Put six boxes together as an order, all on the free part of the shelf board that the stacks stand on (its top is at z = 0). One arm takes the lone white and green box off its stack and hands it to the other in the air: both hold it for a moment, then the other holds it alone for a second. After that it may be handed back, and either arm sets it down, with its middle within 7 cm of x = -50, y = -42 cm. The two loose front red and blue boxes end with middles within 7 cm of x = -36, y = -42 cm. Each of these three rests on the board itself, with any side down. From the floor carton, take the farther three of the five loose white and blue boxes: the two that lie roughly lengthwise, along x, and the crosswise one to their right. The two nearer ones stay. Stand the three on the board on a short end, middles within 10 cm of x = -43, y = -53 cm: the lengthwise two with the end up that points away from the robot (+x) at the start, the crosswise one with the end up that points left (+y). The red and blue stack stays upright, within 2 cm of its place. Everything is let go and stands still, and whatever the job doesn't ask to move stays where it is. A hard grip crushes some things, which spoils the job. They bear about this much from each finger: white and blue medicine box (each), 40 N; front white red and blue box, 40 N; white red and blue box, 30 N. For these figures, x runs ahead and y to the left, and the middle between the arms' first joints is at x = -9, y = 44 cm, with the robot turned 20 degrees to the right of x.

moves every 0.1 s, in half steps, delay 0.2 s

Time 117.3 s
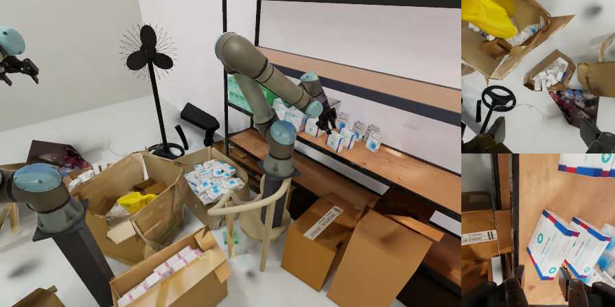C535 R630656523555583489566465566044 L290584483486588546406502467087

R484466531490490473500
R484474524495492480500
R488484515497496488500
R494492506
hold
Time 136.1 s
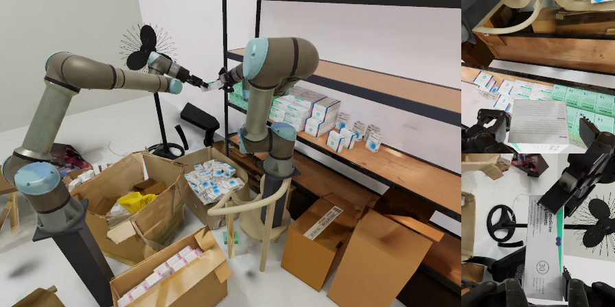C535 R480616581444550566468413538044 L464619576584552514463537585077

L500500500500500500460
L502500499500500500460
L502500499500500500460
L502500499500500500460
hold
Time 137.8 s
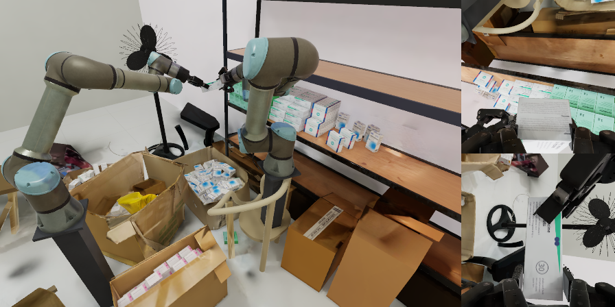C535 R480616581444550566468413538055 L464619576584552514463537585052

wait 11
R503498498
R511494491503496508500
R519490481506490513500
R524486474510486520500
R521482473511486517500
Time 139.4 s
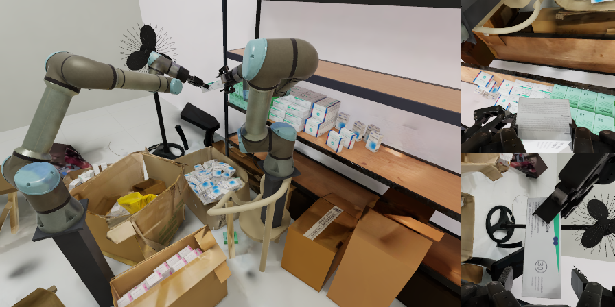C535 R481615581441548565469412537072 L464619576584552514463537585052

R516486481507492515500
R508492490504496507500
hold
hold
hold
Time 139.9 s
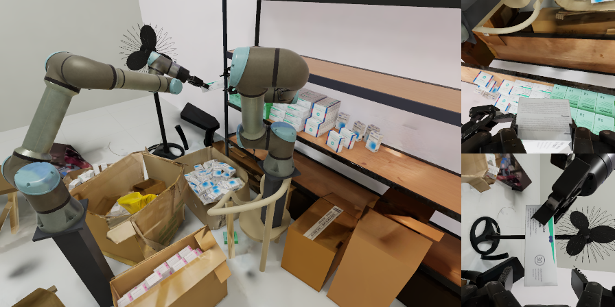C535 R484612576432538563476407530072 L464619576584552514463537585052

hold
R492506510
R473516528498500497500
R451530547497498495500
R450530545
R471520525
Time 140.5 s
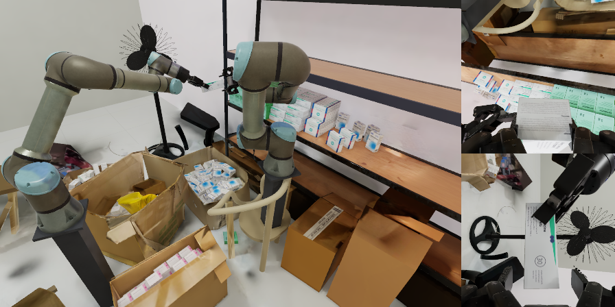C535 R482614579433538563475408530072 L464619576584552514463537585052

R491504505
hold
hold
hold
R500502500500500500460
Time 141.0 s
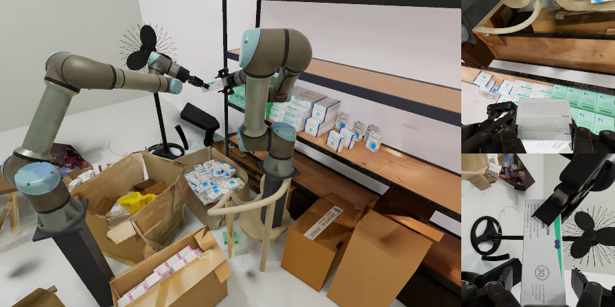C535 R477617583433540562474408530072 L464619576584552514463537585052

R500502500500500500460
R500500500500500500460
R500498500502500499460
R500498500500500500460
R498500501500500500460
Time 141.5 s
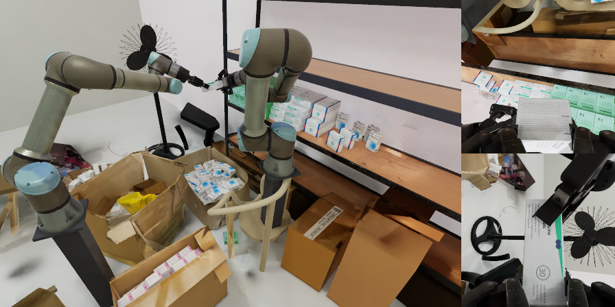C535 R477617583433540562474408530042 L464619576584552514463537585052

R498500501500500500460
R498500501500500500460
hold
hold
hold
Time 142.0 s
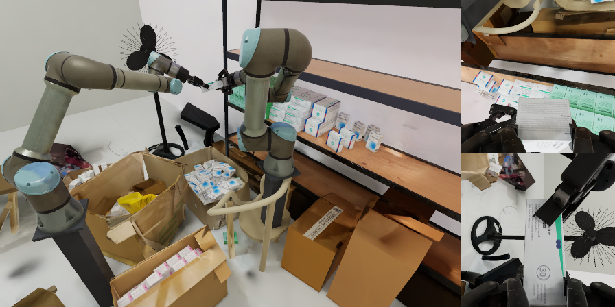C535 R477617584433540562474408530041 L464619576584552514463537585052

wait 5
L500500500500502500524
L500500500500502500524
L502500499500502500524
L500500500500500500517
hold
hold
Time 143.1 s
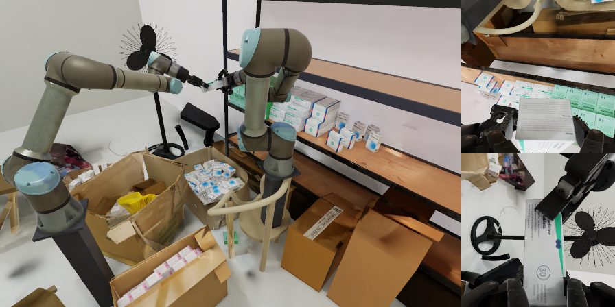C535 R477617584433540562474408530041 L464619576584552513464537585073

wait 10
L466478498
L400438487
L371418478
L414442483
L474480492
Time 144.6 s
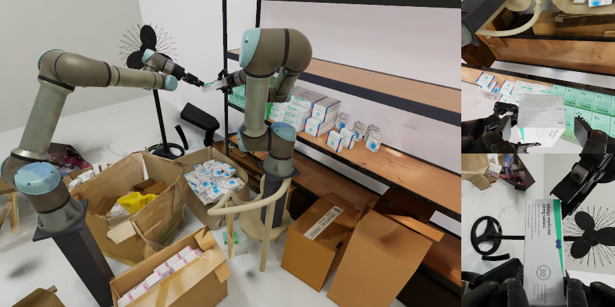C535 R477617584433540562474408530041 L454614574584552513464537585076

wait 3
R508500502501502497490
R526500505502506492490
R555500509504512483490
R583502512506518475490
R607506509505522466490
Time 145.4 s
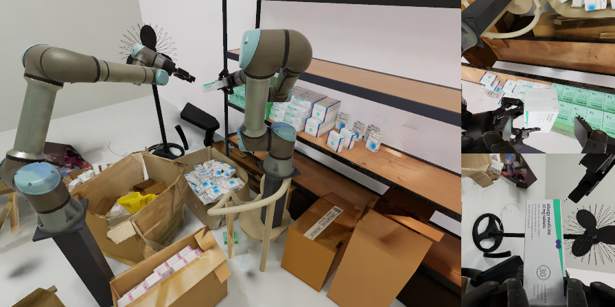C535 R479617584435542564472409530041 L447609573584552513464537585076

R625514500504524460490
R637520486500524455490
R644528470498524452490
R644534456493522450490
R639540443490520450490
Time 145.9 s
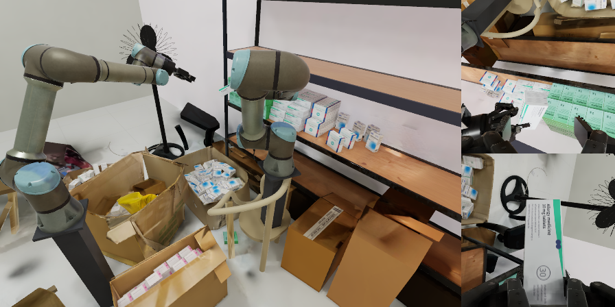C535 R505620584461555574452419535041 L447609573584552513464537585076

R626544434485518453490
R611544429484516456490
R593544431481512462490
R576538437483510468490
R553530449486506478490
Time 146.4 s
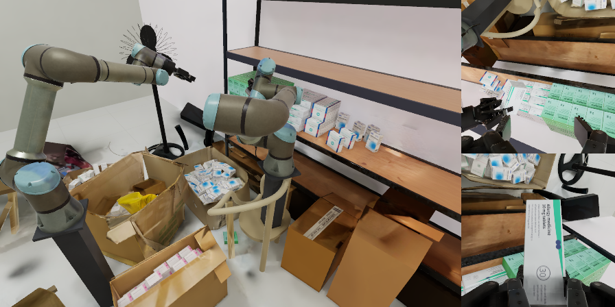C535 R533630570495570571433445550041 L447609573584552513464537585076

R531518467492504486490
R515508486496502493490
R505502497
hold
hold
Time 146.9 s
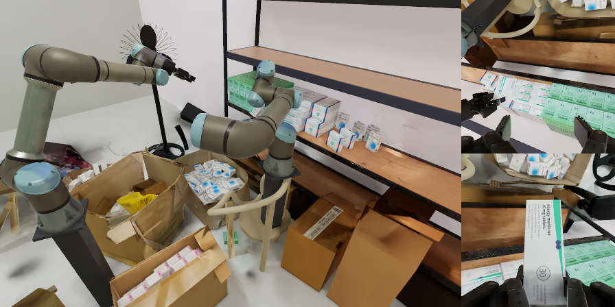C535 R543635562508576565428459557041 L447609573584552513464537585076

hold
R503498501
R515500502499502498490
R533500503497504495490
R553502505493506493490
R569504502491508489490
R586506499488510488490
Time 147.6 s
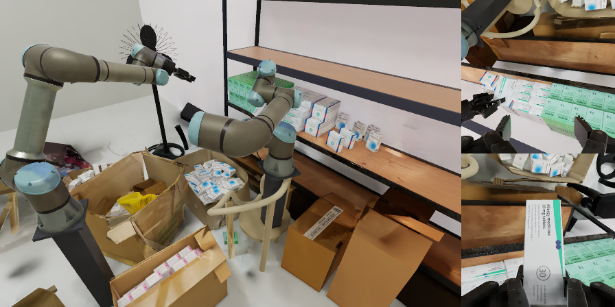C535 R546635562510577563428462558041 L447609573584552513464537585076

R597506494485510488490
R610504488484512489490
R617504480482512490490
R623504466480512491490
R625504455480512491490
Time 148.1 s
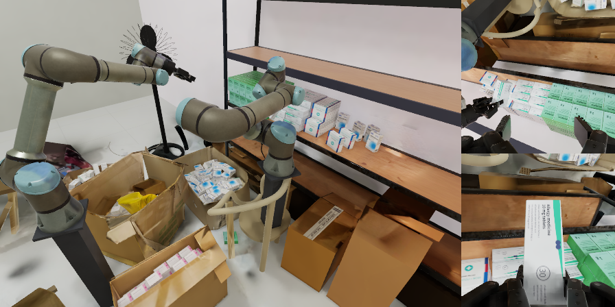C535 R570636560523582553431476568041 L447609573584552513464537585076

R627504443480512494490
R623504433481514495490
R618502420480512498490
R608502412481512500490
R601498405482512502490
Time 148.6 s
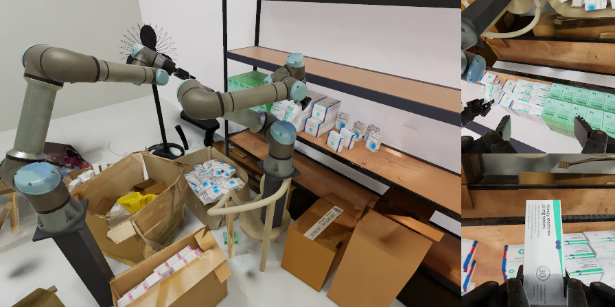C535 R595637549531587538436489576041 L447609573584552513464537585076

R589498400485512502490
R580498397488512503490
R567498395490510504490
R556496397491510505490
R546496399493508504490
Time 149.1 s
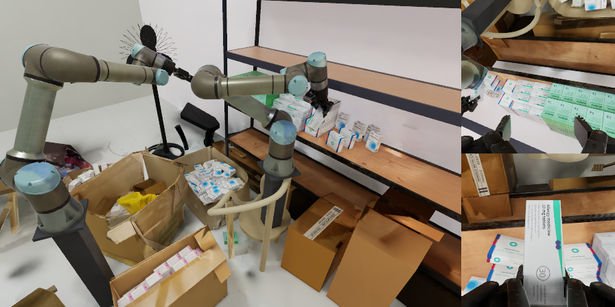C535 R616636527533591524444498583041 L447609573584552513464537585076

R535496405493508504490
R526496413495508503490
R519494425497506502490
R514496435499506503490
R509496450
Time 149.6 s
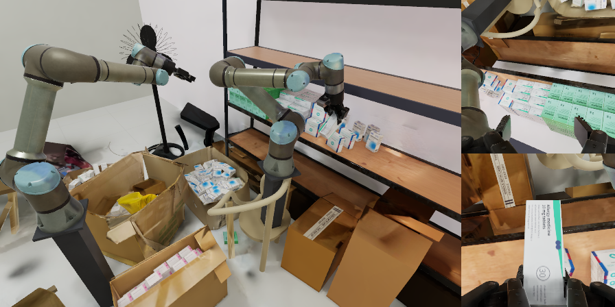C535 R625635506532593517449501586041 L447609573584552513464537585076

R506498464
R502498477500502500490
R501500490
hold
hold
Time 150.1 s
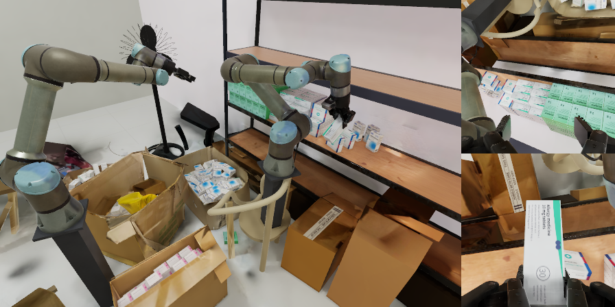C535 R626635496531594516451501587041 L447609573584552513464537585076

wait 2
R503500501500498500490
R515504505504490500490
R531508509512480500490
R548512513520472497490
R560514517526464496490
R572518517530460491490
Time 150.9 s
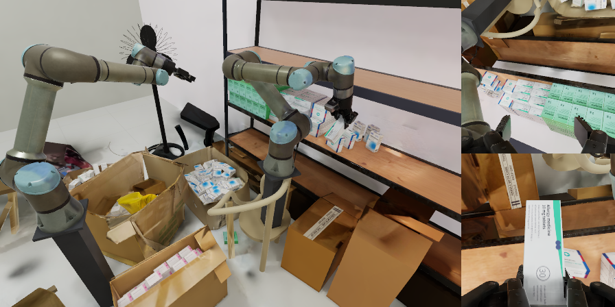C535 R630636497530593523445497584041 L447609573584552513464537585076

R582524518535458488490
R589528515538458481490
R592534511540460478490
R594538508541464472490
R592544504540472470490
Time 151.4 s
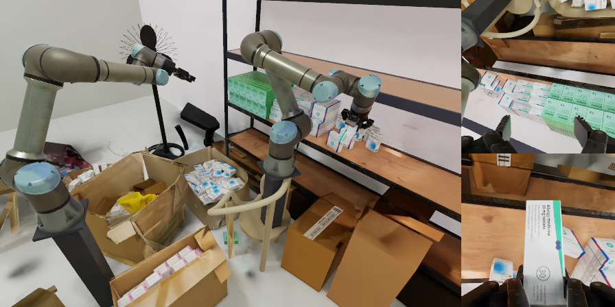C535 R647641501526580554421485560041 L447609573584552513464537585076

R589548499539478469490
R584552495535484469490
R576554493530488469490
R564552493525494473490
R550546493520498476490
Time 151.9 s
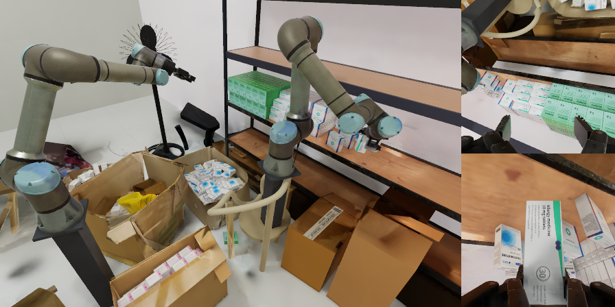C535 R666651502529553580408491539041 L447609573584552513464537585076

R538536493515500482490
R525524494509500488490
R511512495504500495490
R503504498
hold
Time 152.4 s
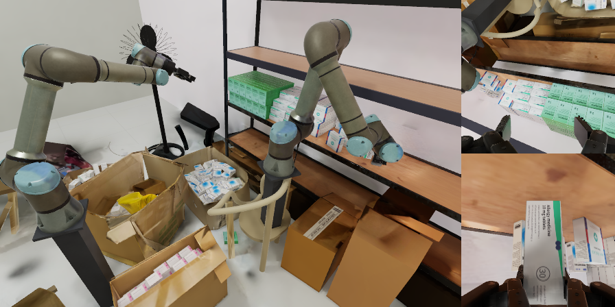C535 R676660501534538586407500537041 L447609573584552513464537585076

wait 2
R500504500
R500506500
R500508500
R500508500
R498508501
R498506501
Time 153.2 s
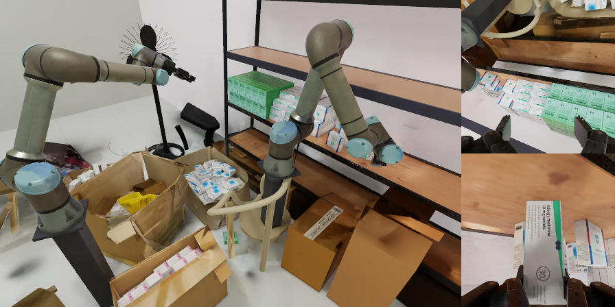C535 R676661500534537586407500537041 L447609573584552513464537585076

R498506501
R500506500
R500508500
R500506500
R500506500
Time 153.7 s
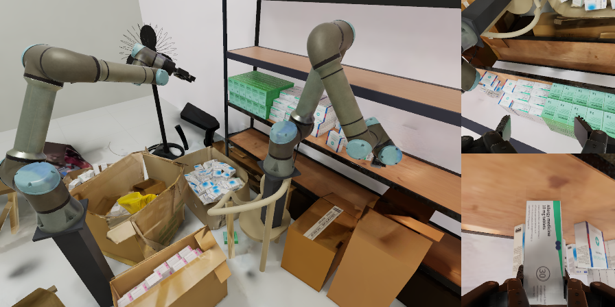C535 R676662500534537586407500537041 L447609573584552513464537585076

R498506501
R498508501
R498508501
R500506500
hold
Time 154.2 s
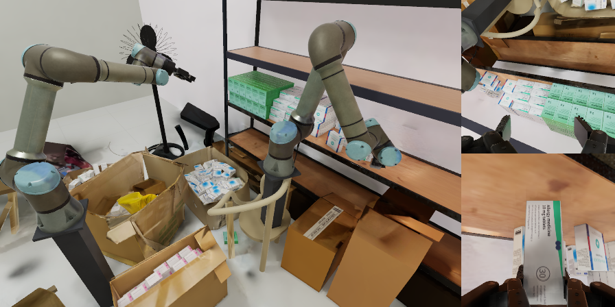C535 R676663501534537586407500537041 L447609573584552513464537585076

hold
hold
hold
R500500500500500500527
R500500500500500500527
R500500500500500500527
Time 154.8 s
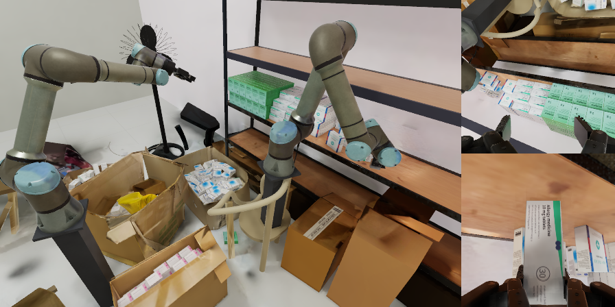C535 R676664501534537586407500537041 L447609573584552513464537585076

R500500500500500500523
R500500500500500500510
hold
hold
hold
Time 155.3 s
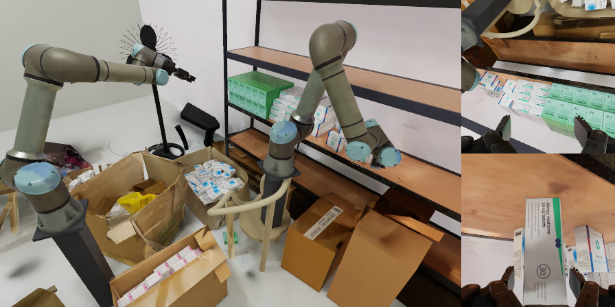C535 R676664501534537586407500537068 L447609573584552513464537585076

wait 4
R496492490
R493486481
R490480473
R491480475
R491478475
R491478475
R490478473
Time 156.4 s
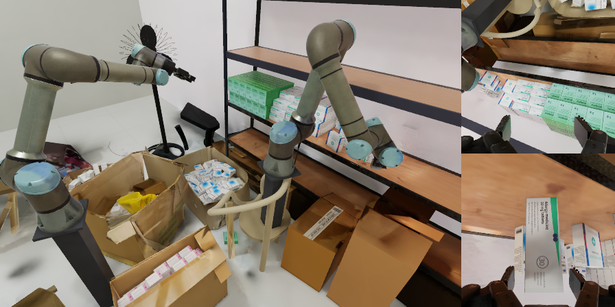C535 R674661497534537586407500537068 L447609573584552513464537585076

R490478473
R490478473
R491480475
R494486483
R497494492
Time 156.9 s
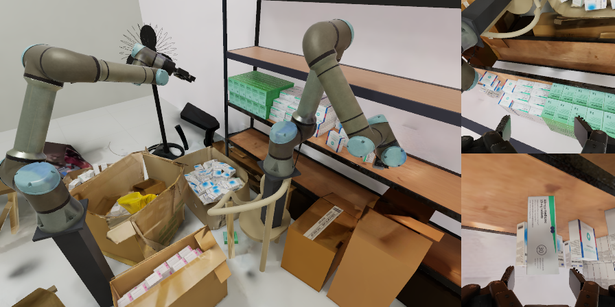C535 R672656491534537586407500537068 L447609573584552513464537585076

hold
hold
hold
hold
hold
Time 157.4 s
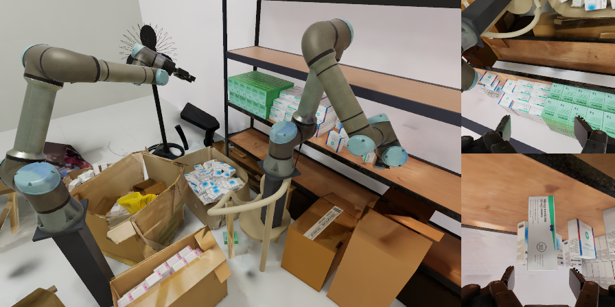C535 R671655489534537586407500537068 L447609573584552513464537585076

hold
hold
hold
hold
hold
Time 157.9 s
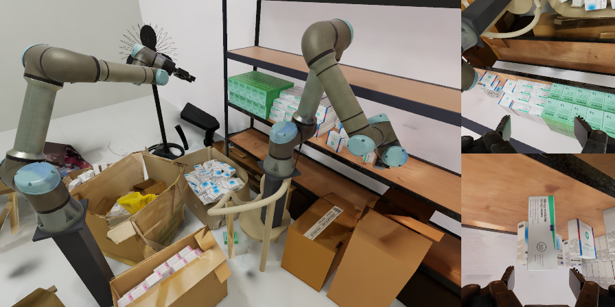C535 R671655489534537586407500537068 L447609573584552513464537585076

hold
hold
hold
hold
hold
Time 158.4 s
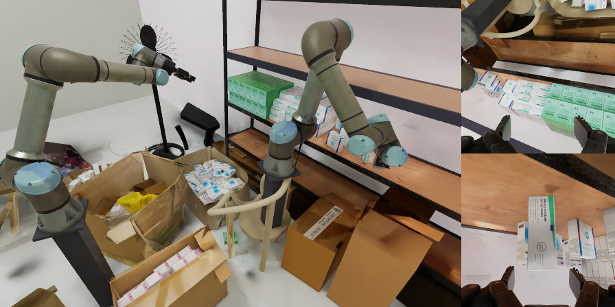C535 R671655489534537586407500537068 L447609573584552513464537585076

done
